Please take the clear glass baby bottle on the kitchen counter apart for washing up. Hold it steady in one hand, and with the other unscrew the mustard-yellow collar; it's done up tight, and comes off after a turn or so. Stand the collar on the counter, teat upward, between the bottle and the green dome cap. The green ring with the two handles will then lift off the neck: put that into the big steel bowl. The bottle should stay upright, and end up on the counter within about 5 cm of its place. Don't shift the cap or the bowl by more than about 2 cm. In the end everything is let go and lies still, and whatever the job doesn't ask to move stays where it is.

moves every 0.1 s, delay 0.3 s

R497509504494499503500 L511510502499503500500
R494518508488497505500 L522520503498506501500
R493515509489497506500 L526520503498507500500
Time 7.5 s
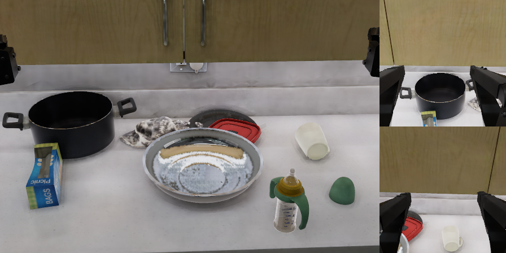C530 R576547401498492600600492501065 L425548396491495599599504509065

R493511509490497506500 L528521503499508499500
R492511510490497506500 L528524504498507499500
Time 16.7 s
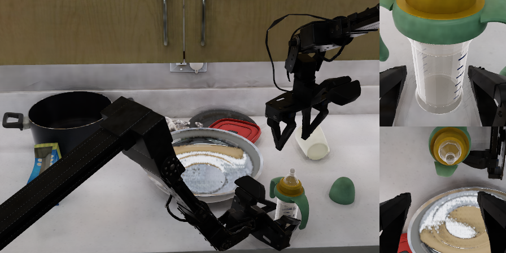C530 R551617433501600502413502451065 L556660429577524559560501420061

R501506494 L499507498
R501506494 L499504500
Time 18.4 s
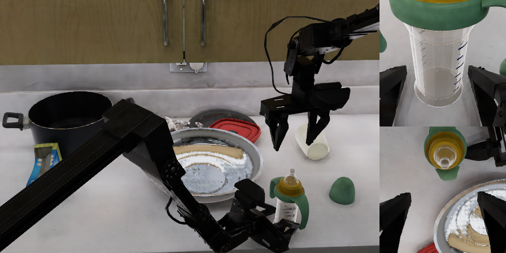C530 R551618432502600500405502470065 L555663429577526559560501420061

R501535492 L499500501500500500460
R501531494 L500500501500500500460
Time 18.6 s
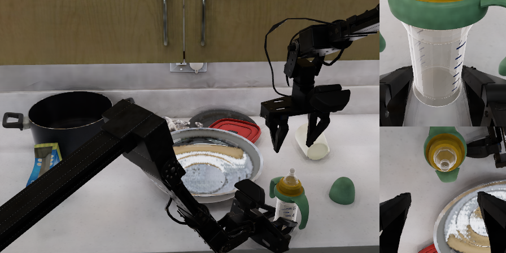C530 R551619431502600500405502470065 L555663429577526558560501420046

R500526496 L499500501500500500460
R500522497
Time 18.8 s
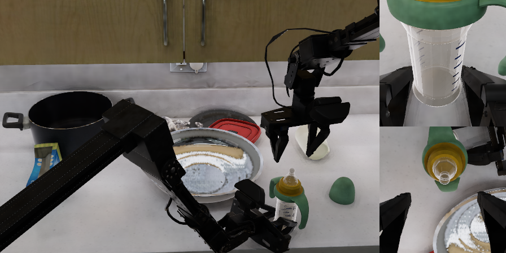C530 R551625430501600501405502470065 L555663428577526558560501420046

R500519498
R500516498
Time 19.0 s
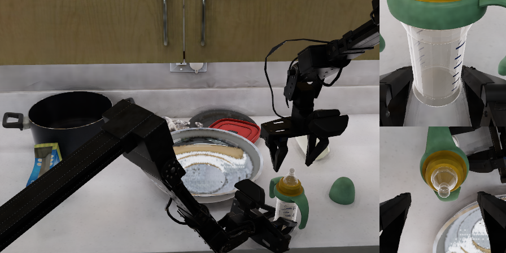C530 R551630429501600501404502471065 L555663428577526558560501420046

R500512498
R500511497
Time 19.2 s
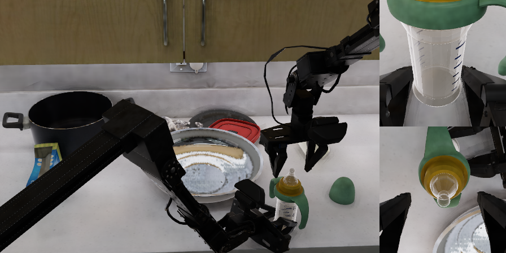C530 R551633429501600501404502471065 L555663429577526558560501420046

R500511497
R500512497
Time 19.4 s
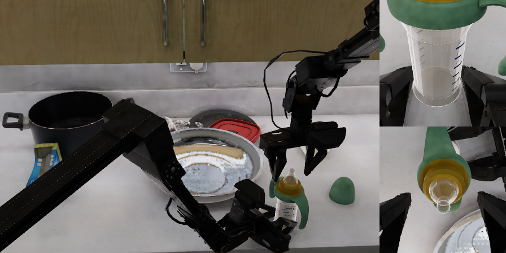C530 R551635429501600501404502471065 L555663428577526558560501420046

R500512498
R500510498
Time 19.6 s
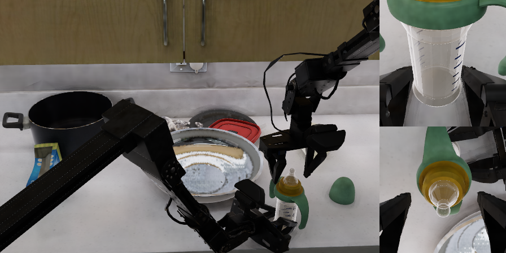C530 R551636429501600501404502471065 L555663428577526558560501420046

R500506498
R501504498
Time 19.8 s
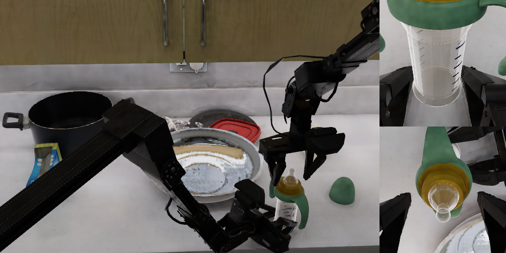C530 R551638429501600501404502471065 L555663428577526558560501420046

R500503498
R500504497
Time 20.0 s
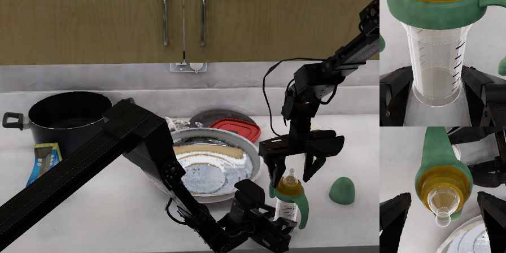C530 R551639429501600501404502471065 L555663428577526558560501420046

R500503498
R500503498
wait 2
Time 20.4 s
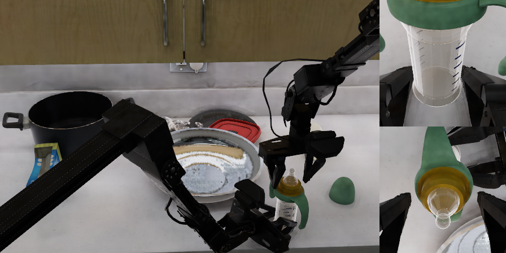C530 R551640429501600501404502470065 L555663428577526558560501420046

hold
hold
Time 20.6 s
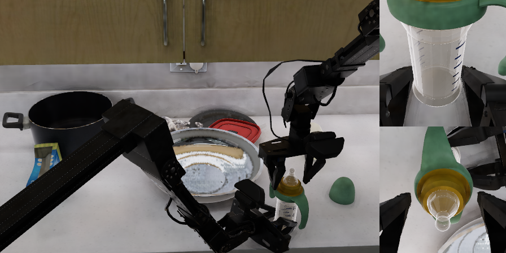C530 R551640429502600500404502470065 L555663428577526558560501420046

R499500500500500500460
R500500500500501500460
R500500500500500500460
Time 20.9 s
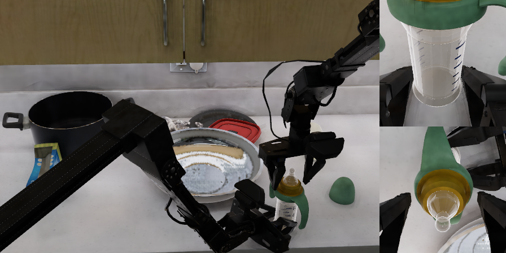C530 R551640429502600500404502470065 L555663428577526558560501420046

R500500500500500500460
R500500500500500500460
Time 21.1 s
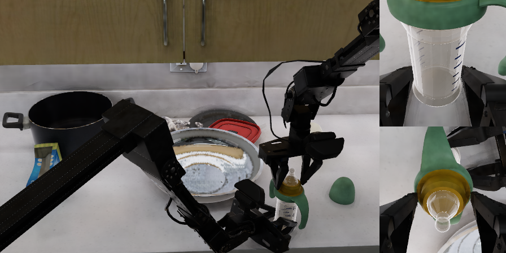C530 R551640429502600500404502470047 L555663428577526558560501420046

R500499501500500500460
R500499500500489500490
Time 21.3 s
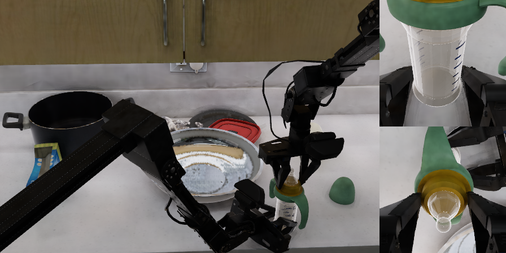C530 R551640429502600500404502471043 L555663429577526558560501420046

R500499501500477500490
R501499501500458500490
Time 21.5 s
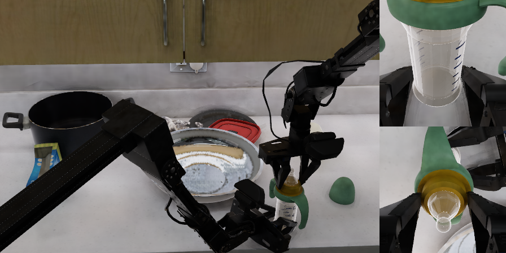C530 R551640429502600500404502471043 L555663429577526558560501420046

R501499501500445500490
R501499501500439500490
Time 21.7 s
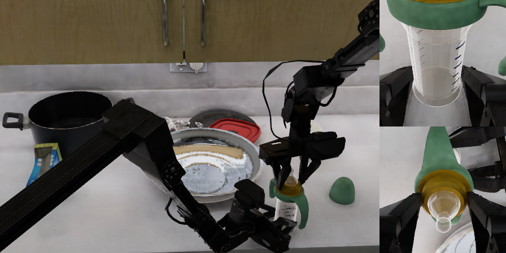C530 R551640429502600500407502463043 L555663429577526558560501420046

R499499501499437500490
R499499501499437500490
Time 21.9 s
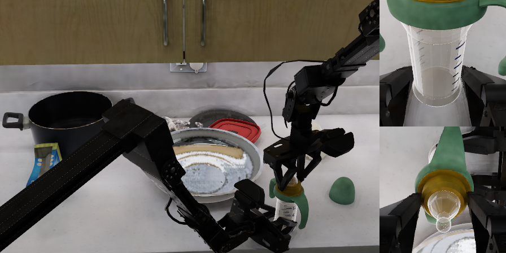C530 R552640428502600501422502438043 L555663429577526558560500420046

R499499502500437500490
R500499501500437500490
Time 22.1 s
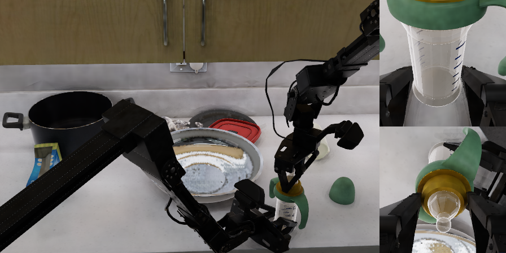C530 R552640428501600501452501412043 L555663428577526558560501420046

R499499501499437500490
R499499501499437500490
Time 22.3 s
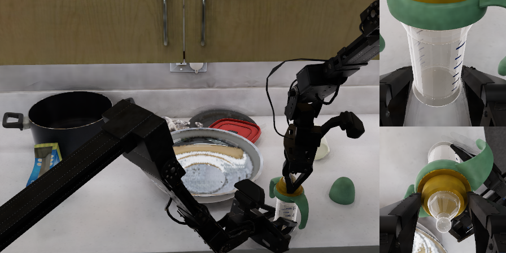C530 R552640427501600501491501400043 L555663428577526558560501420046

R499499501499437500490
R499499501500437500490
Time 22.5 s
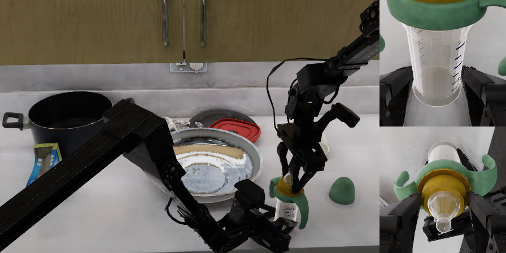C530 R553639427500600501532501405043 L555663428577526558560501420046

R498499502500437500490
R498499502500437500490
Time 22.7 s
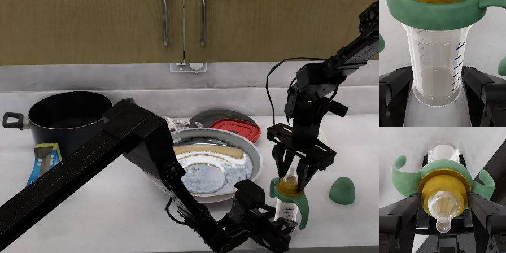C530 R553639427500600500567500426043 L556663428577526558560501420046

R498499502500437500490
R499499501500437500490
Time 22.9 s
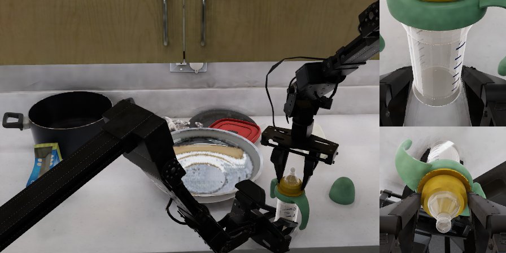C530 R554639427500600500591500458043 L556663428577526558560501420046

R499498502500437500490
R500499502500437499490
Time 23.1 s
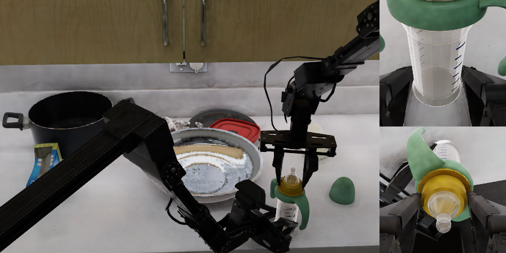C530 R554639427499600500600501498043 L556663428577526558560501420046

R499499502500437500490
R500499502500437500490
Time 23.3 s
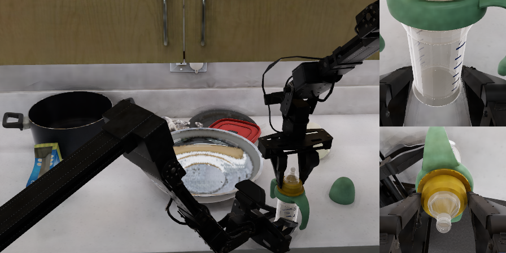C530 R554639428499600499592501538043 L556663428577526558560501420046

R500499502501438500490
R499499501501438500490
